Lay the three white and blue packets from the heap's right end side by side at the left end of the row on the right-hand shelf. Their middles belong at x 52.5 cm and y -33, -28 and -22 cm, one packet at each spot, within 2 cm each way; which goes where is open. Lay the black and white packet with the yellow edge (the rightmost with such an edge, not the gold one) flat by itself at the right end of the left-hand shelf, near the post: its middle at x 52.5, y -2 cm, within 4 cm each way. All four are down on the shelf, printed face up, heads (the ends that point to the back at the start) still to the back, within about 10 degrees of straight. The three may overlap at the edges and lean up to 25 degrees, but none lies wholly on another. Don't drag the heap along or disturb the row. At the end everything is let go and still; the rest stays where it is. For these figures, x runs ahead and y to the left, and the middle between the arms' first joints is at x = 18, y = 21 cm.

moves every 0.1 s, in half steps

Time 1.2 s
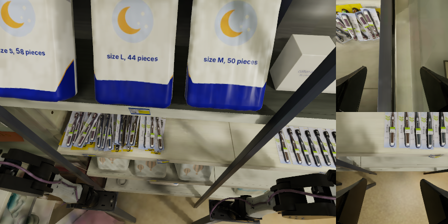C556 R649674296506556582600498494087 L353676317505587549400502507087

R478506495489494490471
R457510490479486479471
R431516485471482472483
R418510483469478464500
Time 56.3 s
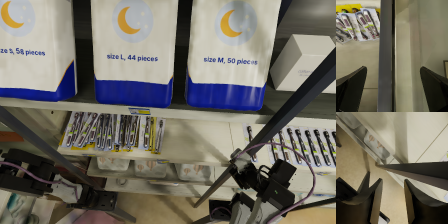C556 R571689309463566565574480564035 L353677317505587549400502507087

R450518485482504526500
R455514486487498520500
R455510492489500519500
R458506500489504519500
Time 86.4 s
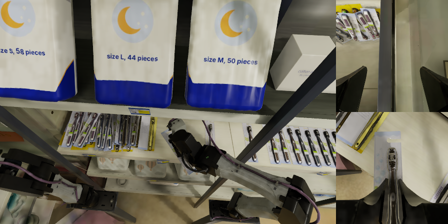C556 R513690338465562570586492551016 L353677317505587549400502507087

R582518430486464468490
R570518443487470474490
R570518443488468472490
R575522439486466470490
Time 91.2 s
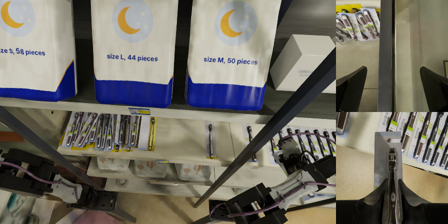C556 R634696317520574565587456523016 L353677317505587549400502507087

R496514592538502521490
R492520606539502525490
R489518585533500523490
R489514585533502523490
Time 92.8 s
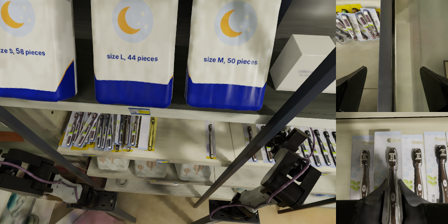C556 R628714360507552585600500491015 L353677317505587549400502507087

R497526520507500505490
R499526520508498501490
R494526517508496501490
R490526511506496501490
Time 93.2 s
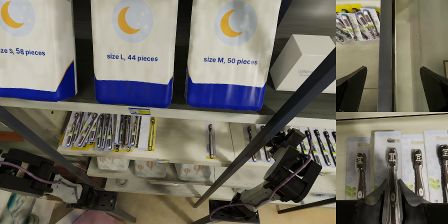C556 R630717362509551586599501489015 L353677317505587549400502507087

R487526508504494501490
R483528504504494501490
R482532502502494502490
R480534499502494502490
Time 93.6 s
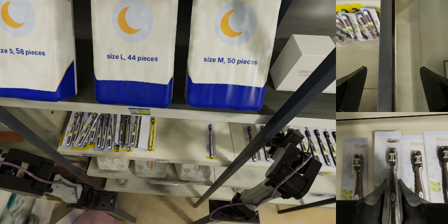C556 R630719363509550586599501489015 L353677317505587549400502507087

R480530499502494502490
R480524497502494502490
R480518497502494502490
R480514499502494502490
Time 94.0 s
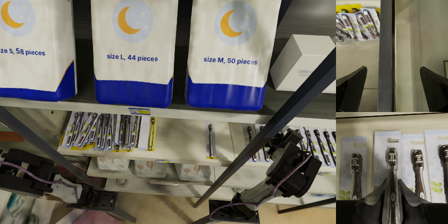C556 R630721363510550586599500489015 L353677317505587549400502507087

R480516497501494504490
R480518497501494504490
R482516498499494504490
R486508500
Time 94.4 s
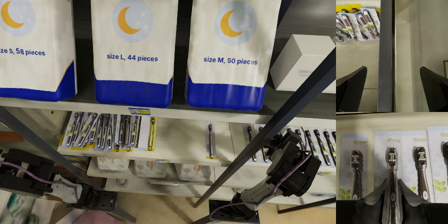C556 R629722363509550586599500489015 L353677317505587549400502507087

R490502501
R492502501
R492504499
R494502499
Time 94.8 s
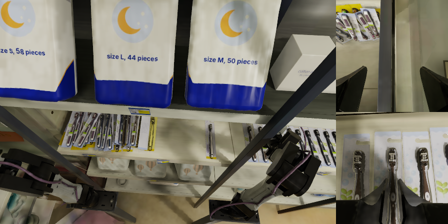C556 R628722363508550587600501490015 L353677317505587549400502507087

R496502499
R498504498
R498504498
hold
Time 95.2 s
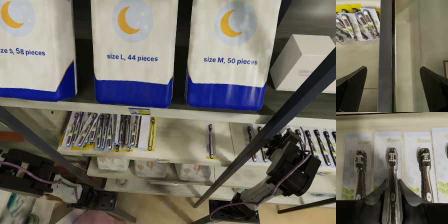C556 R628722363507549587600502491015 L353677317505587549400502507087

hold
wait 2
R500502498500500500521
R500500498500500500521
R502494498500500500517
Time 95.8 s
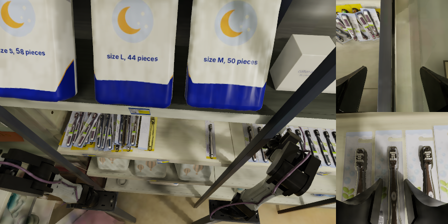C556 R628723363507550586600502491035 L353677317505587549400502507087

R504486501
R504472501
R504456503
R502436498
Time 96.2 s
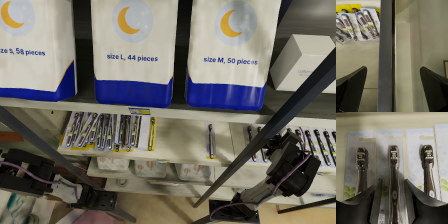C556 R627723362506551586600503491036 L353677317505587549400502507087

R504414497
R509398481505500495500
R507396465505500495500
R506418456
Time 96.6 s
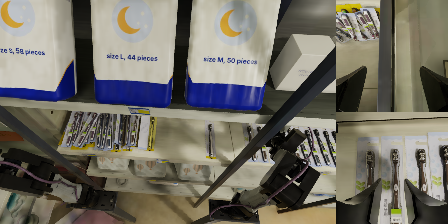C556 R626713360506550587600503492036 L353677317505587549400502507087

R505444460
R502464468
R501472474
R503468476
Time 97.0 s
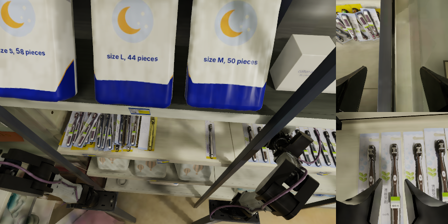C556 R626708354506551586600503491036 L353677317505587549400502507087

R503464480
R503464480
R503466478
R504472482
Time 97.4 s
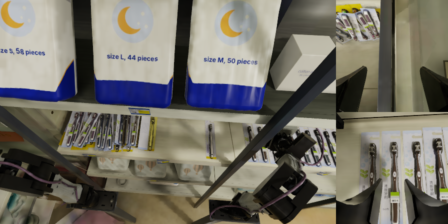C556 R626706352506550586600503491036 L353677317505587549400502507087

R504476486
R503480492
R503480492
R503478492
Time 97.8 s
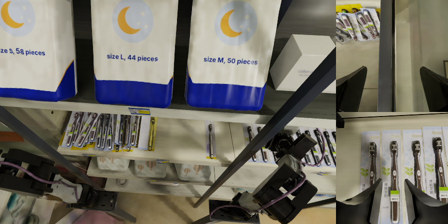C556 R626706352506550586600503492036 L353677317505587549400502507087

R505478493
R505480495
R504486499
R502492500
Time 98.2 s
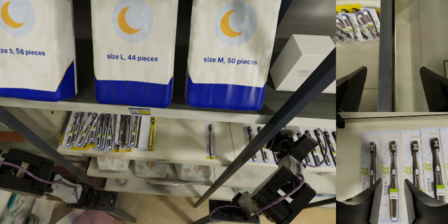C556 R626704351506550586600502491036 L353677317505587549400502507087

R504492503
R504492503
R503492504
R503492504
R505492505
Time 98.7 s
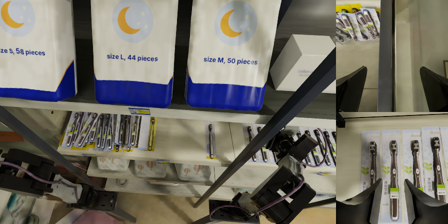C556 R626704350506550586600502492036 L353677317505587549400502507087

R503492504
R504494503
hold
hold
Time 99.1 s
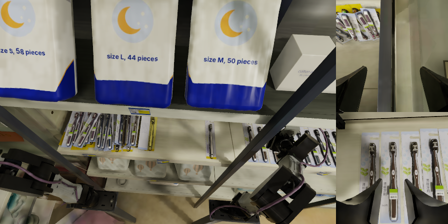C556 R627703351506550587600502492036 L353677317505587549400502507087

hold
hold
hold
hold
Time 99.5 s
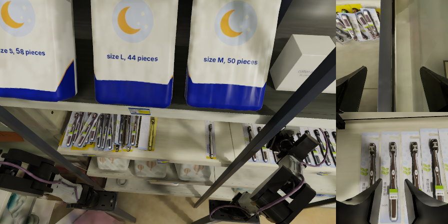C556 R627703351506550587600502492036 L353677317505587549400502507087

hold
hold
hold
hold
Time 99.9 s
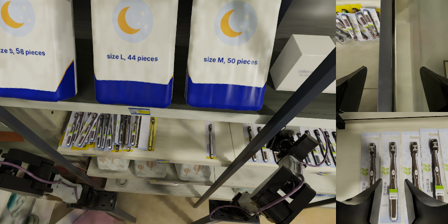C556 R627703351506550587600502492036 L353677317505587549400502507087

hold
hold
hold
hold
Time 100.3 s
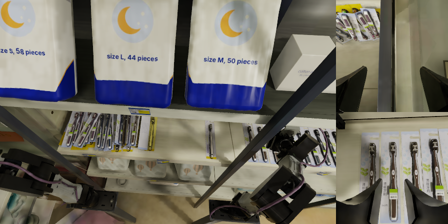C556 R627703351506550587600502492036 L353677317505587549400502507087

done
